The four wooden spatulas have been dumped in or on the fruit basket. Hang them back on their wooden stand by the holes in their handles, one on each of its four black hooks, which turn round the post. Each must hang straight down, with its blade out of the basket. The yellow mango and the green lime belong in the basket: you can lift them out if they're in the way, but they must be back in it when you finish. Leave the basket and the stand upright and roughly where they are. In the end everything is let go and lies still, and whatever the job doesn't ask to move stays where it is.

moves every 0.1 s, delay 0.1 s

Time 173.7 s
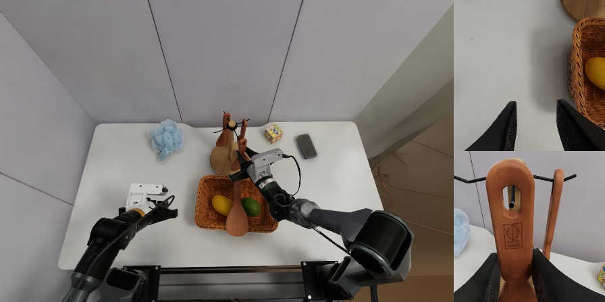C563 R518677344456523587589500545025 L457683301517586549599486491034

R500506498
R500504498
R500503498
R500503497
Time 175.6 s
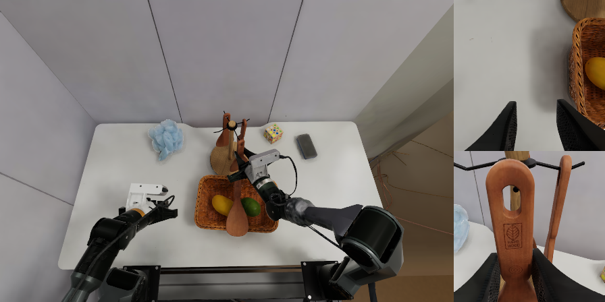C563 R516680346456523587589500545025 L457683301517586549599486491034

R496503511
R497504511
R498505511498501499490
R499505509
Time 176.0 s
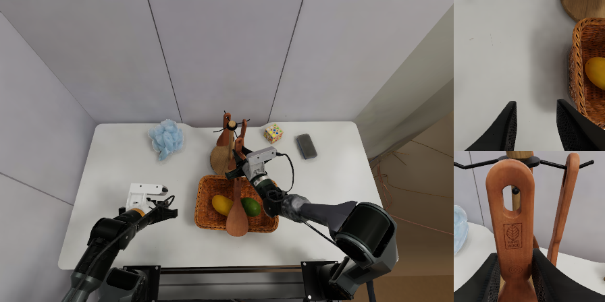C563 R515681348457524587590500545025 L457683301517586549599486491034

R499504507
R500503506
R500502505
R500502504
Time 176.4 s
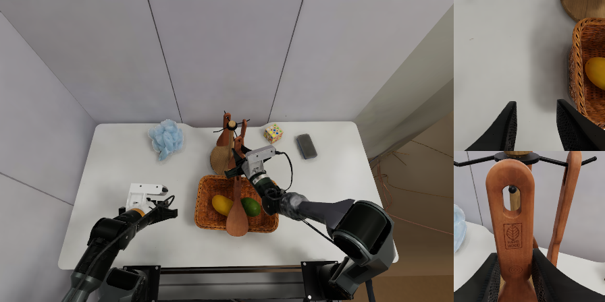C563 R514682349457525587590500544025 L457683301517586549599486491034

R500502503
R500502503
R500502503
R500501502
hold
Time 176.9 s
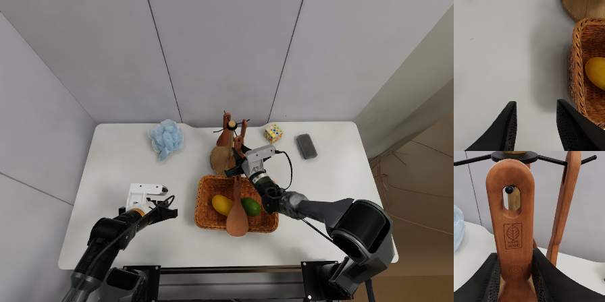C563 R514682350457525587590500544025 L457683301517586549599486491034

hold
hold
hold
R500500500499500500514
R500500500499500500511
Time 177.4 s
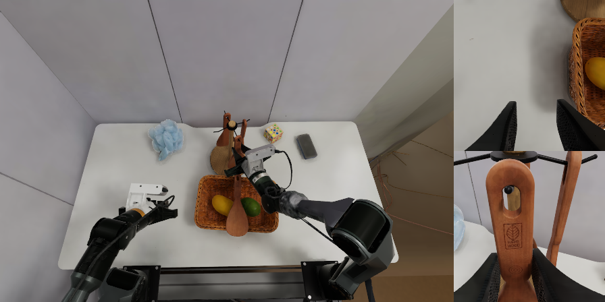C563 R514682350457526587590500544025 L457683301517586549599486491034

R500500499499500500508
hold
R500497500
R500497500
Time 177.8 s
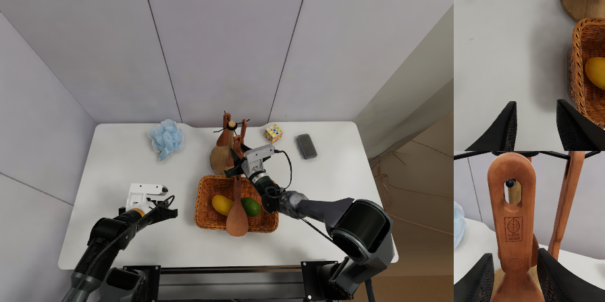C563 R514683349457527586590500545035 L457683301517586549599486491034

R502496497
R504495493
R511493483499500501500 L508499502498501499500
R518494474496499500500 L515497504496503499500
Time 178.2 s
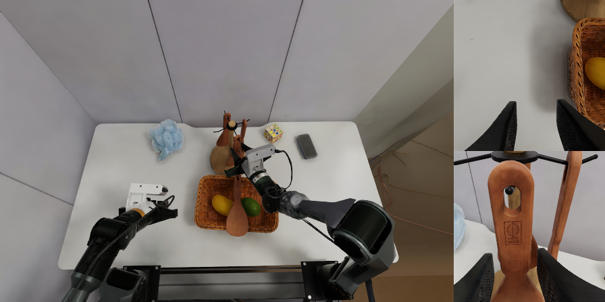C563 R515681348457526586590500544035 L457682301517586549599486491034

R524498469492498499500 L528494508493505498500
R527501468488497499500 L537494509491506498500
R528504470487497499500 L540495509490505498500
R531506471486498498500 L541497509490504499500
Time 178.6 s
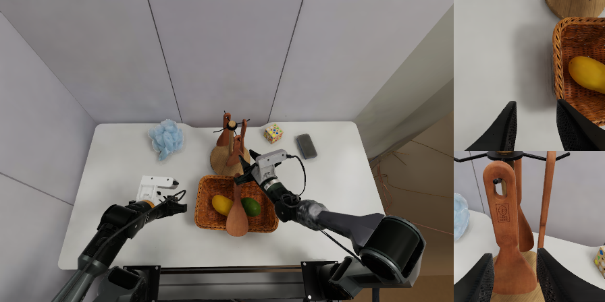C563 R524679339455534583589504546035 L468681304522589540597482486034

R532508471485498498500 L541499509489503500500
R534508470484498497500 L542500510489503501500
R525508477488498497500 L530501507492502501500
R525508476488499497500 L530503506493501502500
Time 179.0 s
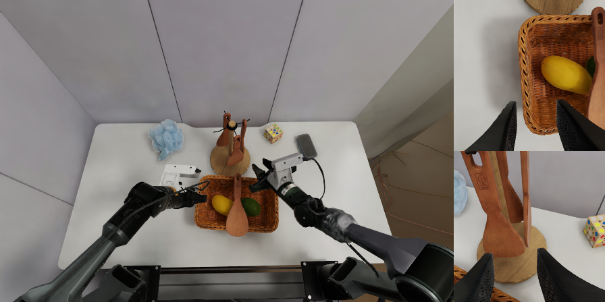C563 R534679331455547576588509546035 L481681308524593528597480485034

R529508474488500496500 L533504507492501502500
R534509470487501495500 L539505509491500502500
R526509476490500496500 L529504507494500502500
R526509475489502495500 L529506506494499502500
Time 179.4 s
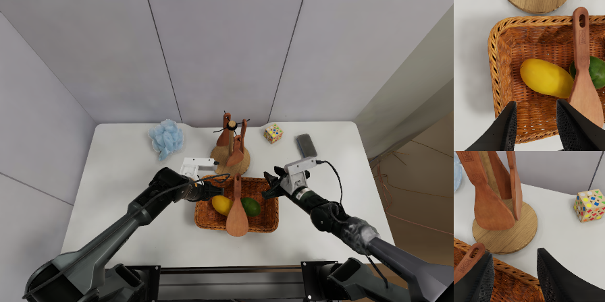C563 R543680324457557570588510546035 L492683311523595520597480487034

R529508474488503494500 L532508507494499503500
R535509470487504493500 L538511509493499503500
R528509476490504493500 L528508506495499503500
R529509476490504493500 L527510506495498503500
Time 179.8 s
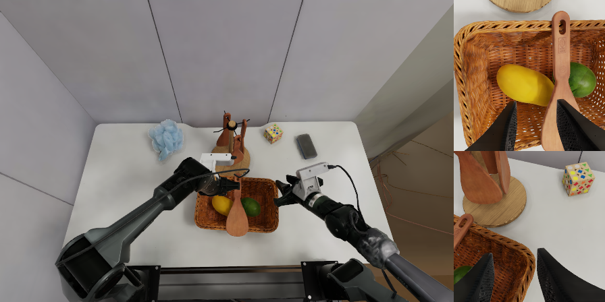C563 R552680317463567565590510542035 L503687314521597514598480490034

R531509474488506493500 L529511507495497503500
R533509472488506492500 L532513508495497503500
R524507479491504493500 L523509505497498502500
R520505483492504494500 L514506503
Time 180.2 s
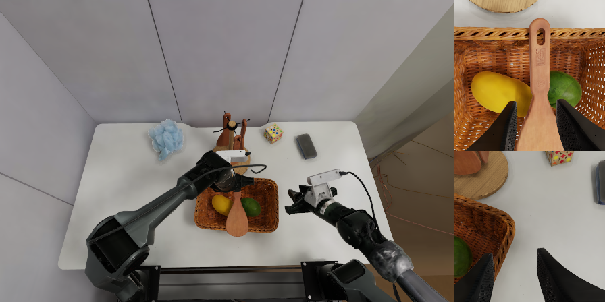C563 R562683310472576558593507536035 L513691317519598509598481495034

R519502486493504495500 L509503502499500502500
R518501487494504495500 L508503502
R516501488495504495500 L507502501499500502500
R513501490496503496500 L505502500
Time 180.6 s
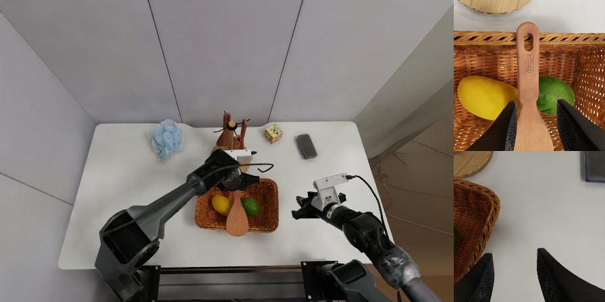C563 R567683306479582554595503533035 L516693318518598508598482496034

R511500492496503497500 L504501500
R507499495498502498500
R507499496498502498500
R508500496498502498500
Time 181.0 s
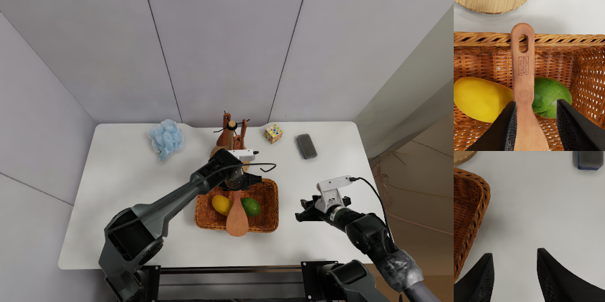C563 R570684304482584552595502530035 L517693318518598507598482496034

R508500495497502498500
R508500494497502498500
R506499496
R503499498
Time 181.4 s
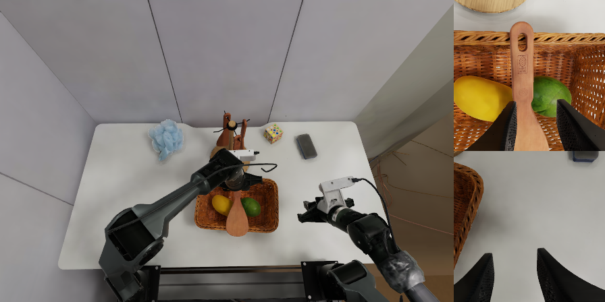C563 R572684302485586549596501528035 L517693318518598507598483496034

R502499499
hold
hold
L499507499497500501500
L499515498494501501500
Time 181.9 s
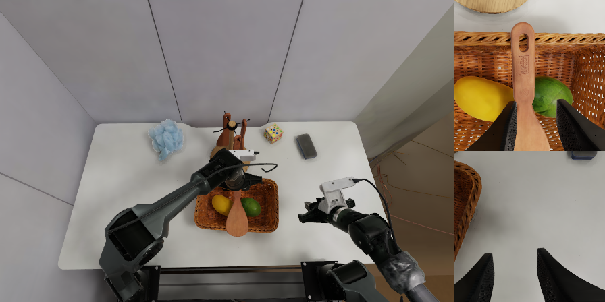C563 R572684302485586549596501528035 L517693318517598507599483495034

L498522497492502501500
L498524496491502501500
L498522497491502500500
L498519497492501500500
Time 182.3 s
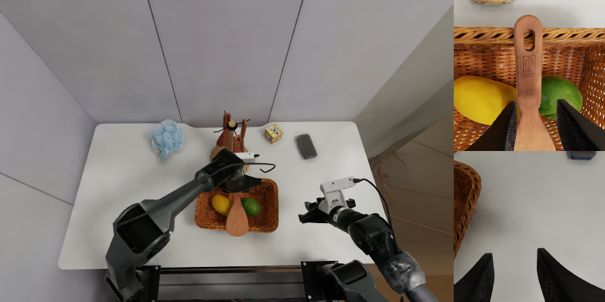C563 R572684302485586549596500528035 L517701317515599499599485495034

L499515498494501500500
L500511498496500500500
L500509499
L501508499498500500500
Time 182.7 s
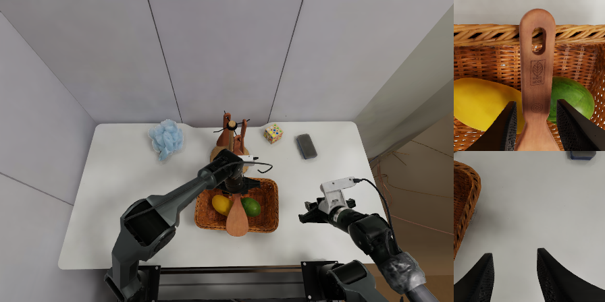C563 R572684302485586549596500528035 L517705316513599495599486495034

L501507499
L501507499497500500500
L501507499
L502505499
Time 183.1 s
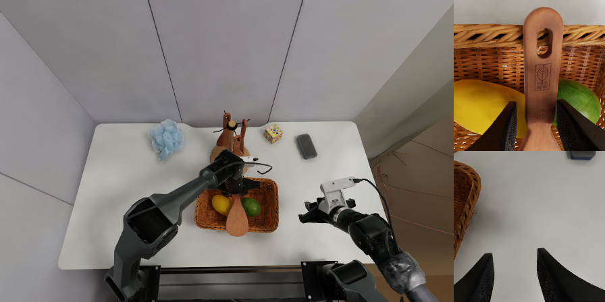C563 R572683302485586549596500528035 L517707316512599493599488495034

L502502500
hold
hold
hold
hold
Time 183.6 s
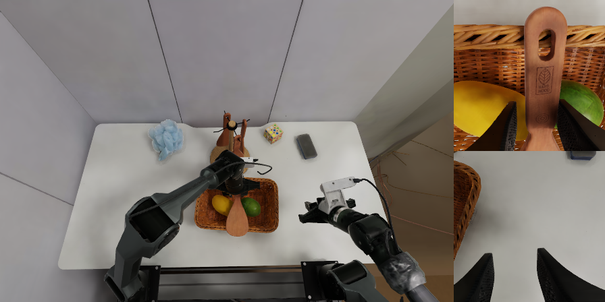C563 R572683302485586549596500528035 L517708316512599492599488495034

hold
hold
hold
hold
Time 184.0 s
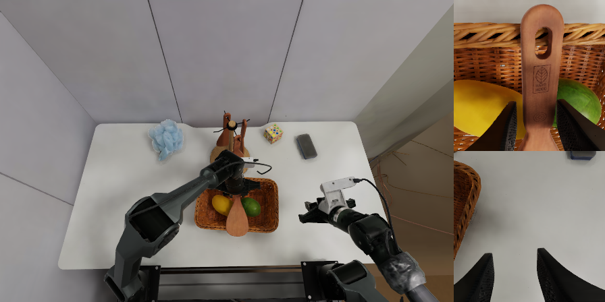C563 R572683302485586549596500528035 L517708316513599491599487495034

hold
hold
L500501500500500500466
L500500500500500500466
L500500500500500500476
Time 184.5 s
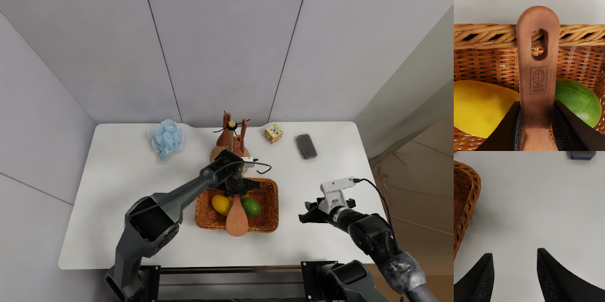C563 R572683302485586549596500528035 L517708316513599491599487495025

L500500500500500500476
L500500500500500500476
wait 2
L500496500
L500492500501500500490
L500483500503500499490
L500473501505500497490
L499466502511502496490
L497465503516503496490
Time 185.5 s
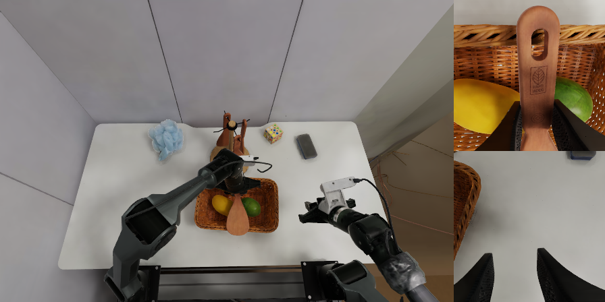C563 R572683302485586549596500528035 L518702316517599495598483494025

L494468504520504497490
L496470505523505496490
L496471507524505496490
L496471508525506495490
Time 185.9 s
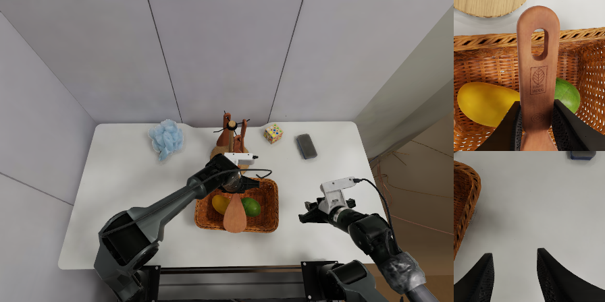C563 R572683302485586549596500528035 L515692318520597516597482485025

L495472509525506494490
L495472509525507493490
L495472510525507493490
L496472511524508493490
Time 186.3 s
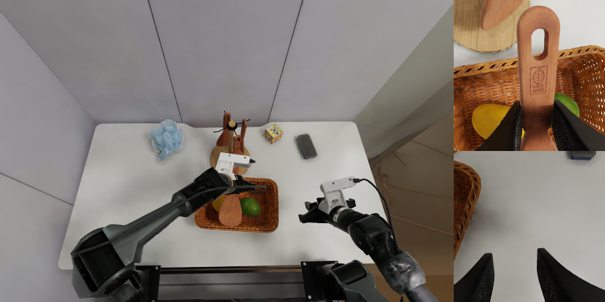C563 R572683302485586549596500528035 L513685320527588539595482474025

L495473511524509493490
L495474511524510492490
L493475512524510492490
L492475514524510492490
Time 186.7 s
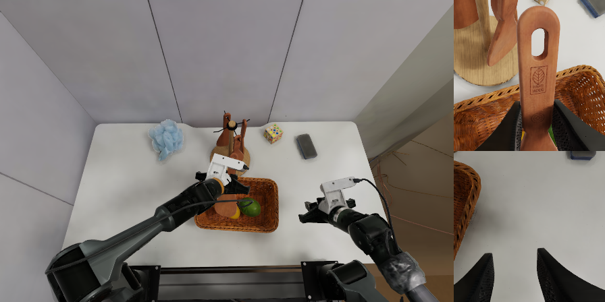C563 R572683302485586549596500528035 L510678323537574556590485460025

L490476516523511492490
L489476516523513492490
L487478516521515492490
L486479517521517493490
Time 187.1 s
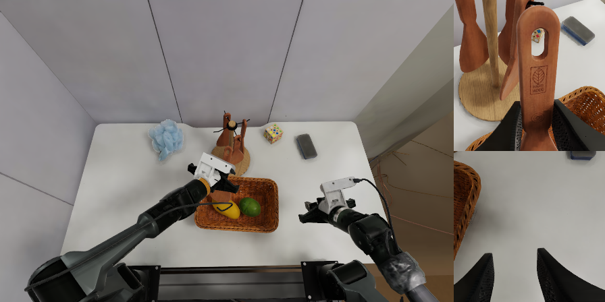C563 R572683302485586549596500528035 L506673328548558566585488449025

L485482517518520493490
L485485515514521494490
L492491507508517496490
L493496506505516497490
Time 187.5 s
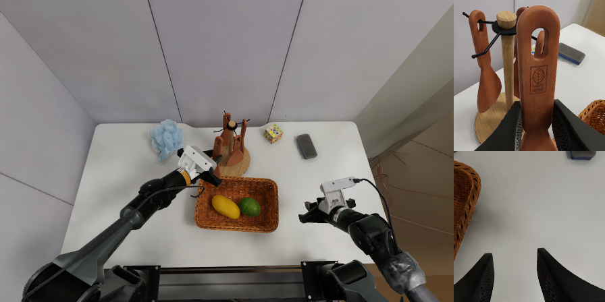C563 R572683302485586549596500528035 L498667336564540565572497431025

L493497506503516497490
L492495508502516497490
L496494504501512498490
L498495503501511499490
